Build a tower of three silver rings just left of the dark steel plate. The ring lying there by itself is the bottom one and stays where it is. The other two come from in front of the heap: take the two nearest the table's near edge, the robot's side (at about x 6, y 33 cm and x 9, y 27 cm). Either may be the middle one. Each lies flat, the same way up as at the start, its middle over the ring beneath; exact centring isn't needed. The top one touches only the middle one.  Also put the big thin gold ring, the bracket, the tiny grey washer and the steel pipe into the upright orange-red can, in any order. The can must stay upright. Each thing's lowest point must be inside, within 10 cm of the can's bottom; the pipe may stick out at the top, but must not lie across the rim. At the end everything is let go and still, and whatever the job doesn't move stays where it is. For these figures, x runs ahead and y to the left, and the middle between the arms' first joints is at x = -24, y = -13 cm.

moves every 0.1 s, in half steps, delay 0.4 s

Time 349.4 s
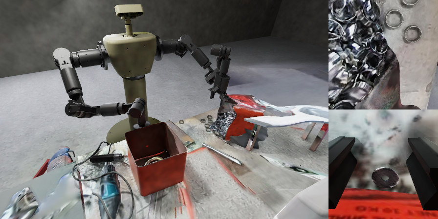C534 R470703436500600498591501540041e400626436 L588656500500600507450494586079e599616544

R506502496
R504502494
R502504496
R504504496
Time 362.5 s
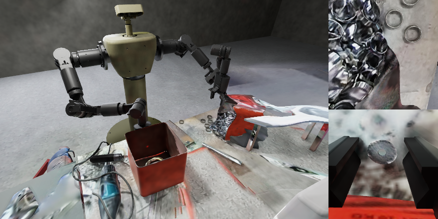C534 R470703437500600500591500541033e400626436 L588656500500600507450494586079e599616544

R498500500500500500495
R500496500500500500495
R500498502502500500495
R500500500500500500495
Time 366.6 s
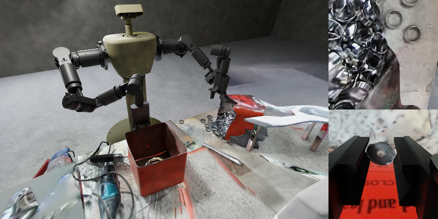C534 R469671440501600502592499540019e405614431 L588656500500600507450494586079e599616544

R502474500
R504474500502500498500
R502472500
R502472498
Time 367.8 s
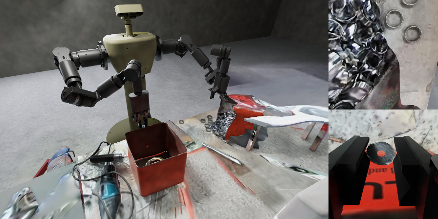C534 R470654440503600504592496539019e409605429 L588656500500600507450494586079e599616544

R507474491
R507474491502502498500
R507480491
R509486487500500496500
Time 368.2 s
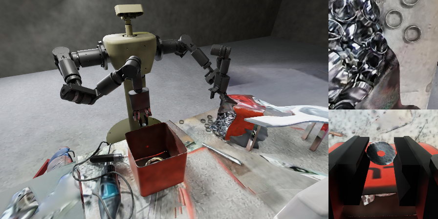C534 R472649438504600504592494538019e410601429 L588656500500600507450494586079e599616544

R513486483e495480490
R515486479502502498500e497476492
R515486479504502496500
R515488481
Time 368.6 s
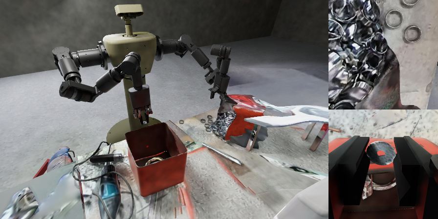C534 R474644436506600506593492537019e411597428 L588656500500600507450494586079e599616544

R515486479
R515486481502502498500
R509490487
R509500485502500498500
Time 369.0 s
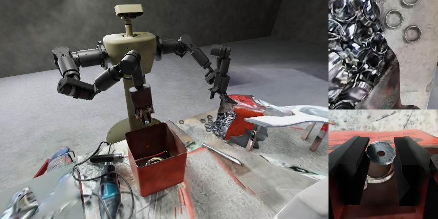C534 R477641432509599507593489536019e411593427 L588656500500600507450494586079e599616544

R515506479
R514506477502502498500
R513506481
R511506483500500498500
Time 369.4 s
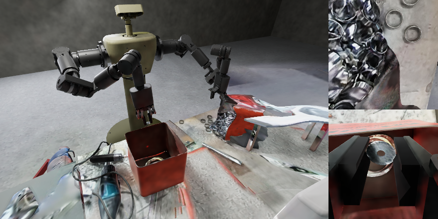C534 R479639428510599508593488535019e411590427 L588656500500600507450494586079e599616544

R511504483500500498500
R511504485502502498500
R509504487
R507504487
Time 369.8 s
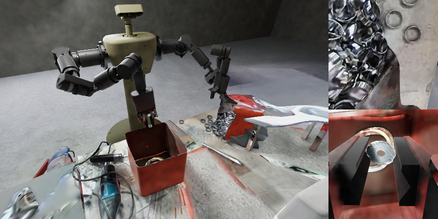C534 R482641423511599509593486534019e412589427 L588656500500600507450494586079e599616544

R507502489
R505502492
R506504494500500498500
R506504494
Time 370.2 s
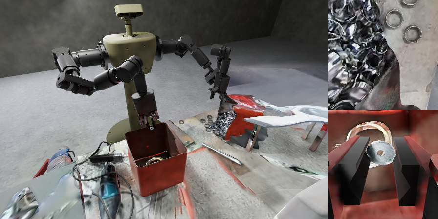C534 R484642420513599510593485533019e412587427 L588656500500600507450494586079e599616544

R503504492
R504504494
R504502496
R504502496502500498500
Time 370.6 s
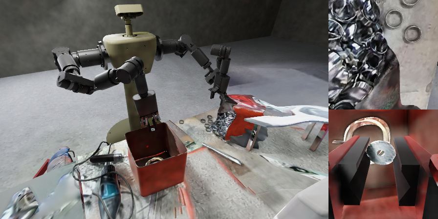C534 R485642419513599510593484533019e413586427 L588656500500600507450494586079e599616544

R504504496
R504504496
R502502496
R502502496
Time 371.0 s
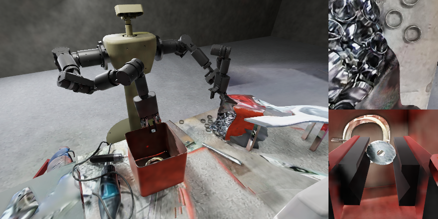C534 R486643417514599510593484533019e413586428 L588656500500600507450494586079e599616544

R504502496
R504502498
R502500498
R502502496
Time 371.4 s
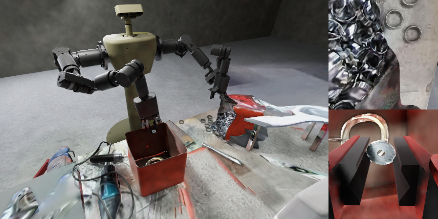C534 R487644417514598511593483533019e413586428 L588656500500600507450494586079e599616544

R504502496
R504502496
R502502498e494492496
R502502498e494494494
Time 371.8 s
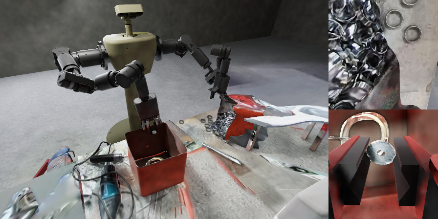C534 R487644416514598511593483533019e413585428 L588656500500600507450494586079e599616544

hold
hold
hold
hold
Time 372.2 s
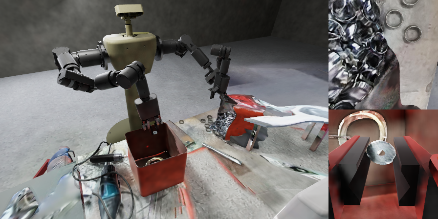C534 R488644416515598511593482534019e413584428 L588656500500600507450494586079e599616544

R500512500
R500524500
R500528500
R500528498
R500524500
R498524500
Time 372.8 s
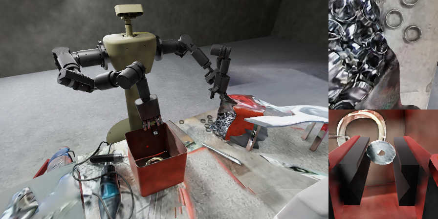C534 R489645416515598511592482534019e413585428 L588656500500600507450494586079e599616544

R500526500
R500528500
R500528500
R500528500
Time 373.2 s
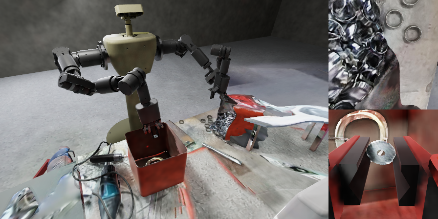C534 R489651415515598511592482534019e413588428 L588656500500600507450494586079e599616544

R500528500
R500528500
R500528500
R500528500
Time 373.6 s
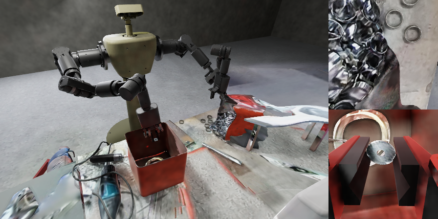C534 R489657415515598511593482533019e412592428 L588656500500600507450494586079e599616544

R500528500
R500528500
R498528500
R498528500
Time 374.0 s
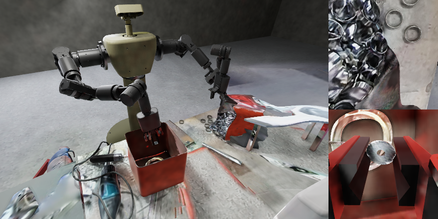C534 R489663415515598511593482533019e411595428 L588656500500600507450494586079e599616544

R500528498
R500518500
R500518500
R500524500
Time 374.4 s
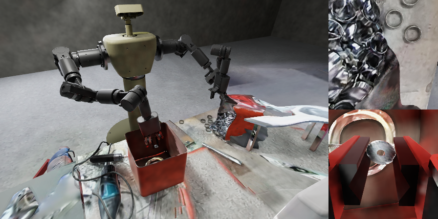C534 R489669415515598511593482533018e411598428 L588656500500600507450494586079e599616544

R500528500
R500528500
R500528500
R500528500
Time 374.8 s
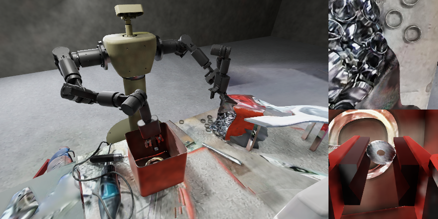C534 R489673415515598511593482533018e410601429 L588656500500600507450494586079e599616544

R500528500
R500516502
R500516502
R500524500
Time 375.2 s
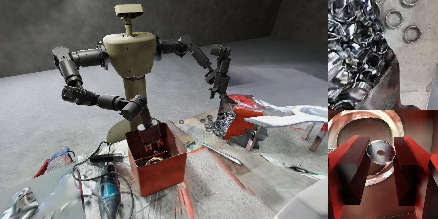C534 R489679414515598511593482533018e410603430 L588656500500600507450494586079e599616544

R498526500
R500524500
R500522500
R500520502
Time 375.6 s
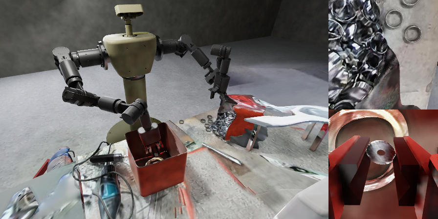C534 R489684414515598511593482533018e410605430 L588656500500600507450494586079e599616544

R500516500
R500514500
R500514500
R500510500
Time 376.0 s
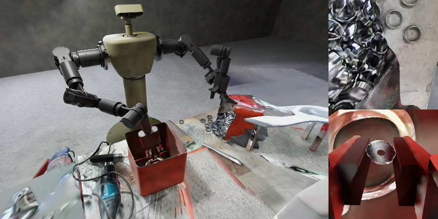C534 R488689414515598511593482533018e410607431 L588656500500600507450494586079e599616544

R500510500
R500510500
R500510502
R500508502
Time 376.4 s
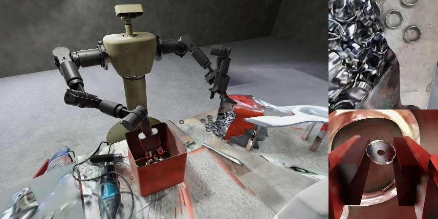C534 R488692414515598511593482533018e410608432 L588656500500600507450494586079e599616544

R500508500
R500508500
R500506500
R500506500
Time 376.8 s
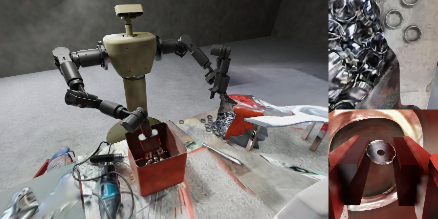C534 R488694414515598511593482533018e410609432 L588656500500600507450494586079e599616544

R500506502
R500504500
R500504500
R500506500
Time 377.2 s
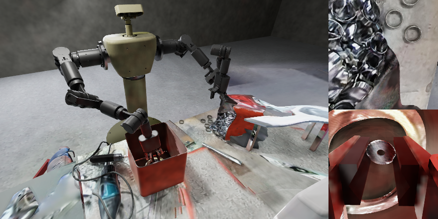C534 R488695414515598511593482533018e410609432 L588656500500600507450494586079e599616544

R500506500
R500504500
R500504500
R500504500
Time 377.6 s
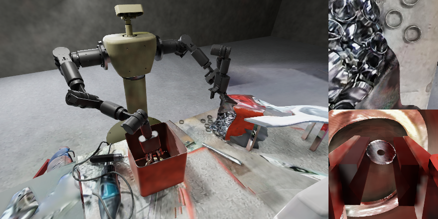C534 R488696414515598511593482533018e411609433 L588656500500600507450494586079e599616544

R500506502
R500506502
hold
hold
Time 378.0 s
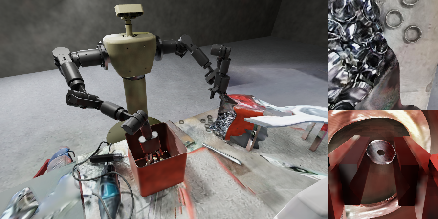C534 R488698414515598511593482533018e411610433 L588656500500600507450494586079e599616544

hold
hold
hold
R500500500500500500520
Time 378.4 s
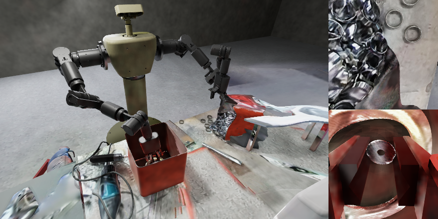C534 R488698414515598511593482533018e411610433 L588656500500600507450494586079e599616544

R500500500500500500520
R500500500500500500514
hold
hold
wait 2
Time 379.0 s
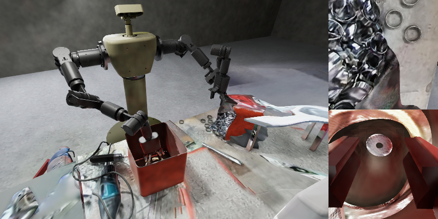C534 R488698414515598511593482533036e411610433 L588656500500600507450494586079e599616544

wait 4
R500486496e496496494
R497446484496496500500e493480484
R486396471488490503500e486458471
R476352466484484505500e483438463
R454328465479482509500e479420459
R428312471473480514500e471406458
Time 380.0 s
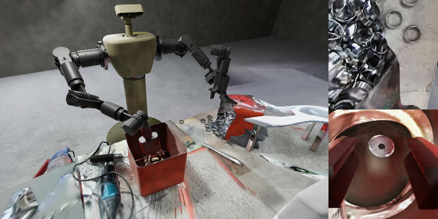C534 R488696414514598510592483534037e410608432 L588656500500600507450494586079e599616544

R402312474469480520500e468398464
R382320480468484524500e466396472
R371334487466488526500e462400478
R369354489466492526500e461408487
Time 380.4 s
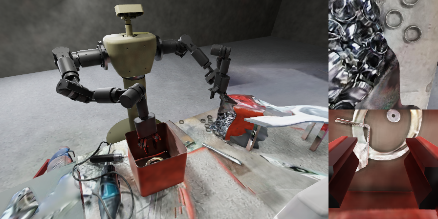C534 R481663408508600499588493547037e407594425 L588656500500600507450494586079e599616544

R381380492470494524500e465422492
R405410492475496520500e472442498
R446446496485498511500e484466501
R480480499494500504500e494486500
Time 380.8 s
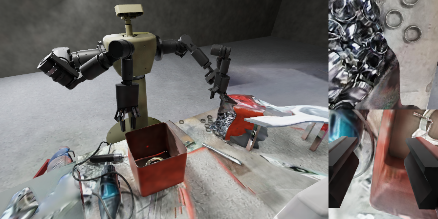C534 R455626404491596474581522555037e400573419 L588656500500600507450494586079e599616544

R496496500
hold
hold
hold
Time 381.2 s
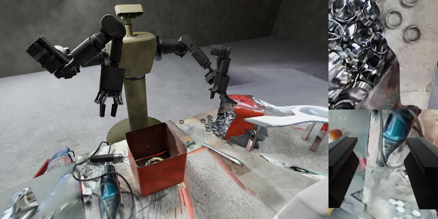C534 R438610403481590460575539553037e395562419 L588656500500600507450494586079e599616544

L500508502502498498500e500502502
L499534510507490491500e498510506
L493566520513482483500e497518510
L490590531516480477500e495526512
L485602539516480475500e491530515
L479604547514482475500e491532517
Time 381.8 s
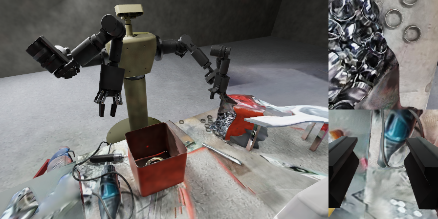C534 R438610403481589460575540552037e395562419 L588658501501600508448494585079e599617545

L477594550511488477500e491530517
L479574544507494484500e491526517
L486544527503496492500e495516510
L495516510e498506504
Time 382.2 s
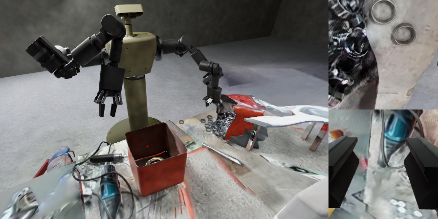C534 R438610403481589460575540552037e395562419 L586678508516596521433495574079e598622547

hold
hold
hold
hold
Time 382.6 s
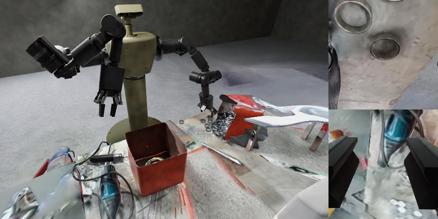C534 R438610403481589460575540552037e395562419 L582691515525593527429499571079e596627550

L509504509500500498495
L515508517498500498495
L517510519498500500490e496522530
L517508521500500500490e492526529
L515508521500498498490
L511506513
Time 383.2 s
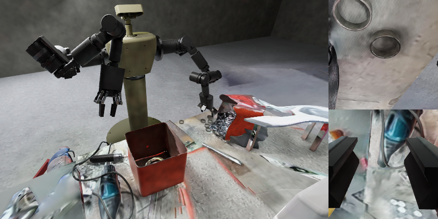C534 R438610403481589460575540552037e395562419 L583691516526593526429500570076e597627551

L511512509500500500493
L511520511500500500494
L509520511500500500495e489522523
L509518511e485524521
